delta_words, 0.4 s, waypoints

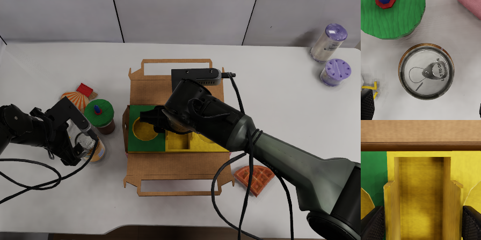R 4 643 278, -5 96 28, 100 5 1, 60. L -252 720 266, 25 94 23, 66 1 -75, 84. Camera 863, 1 91 40, 100 -1 0

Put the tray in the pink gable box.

R left 5 down 52 away 4 tipnear 2 tipright 3 close 11 L right 0 tipaway 0 open 1
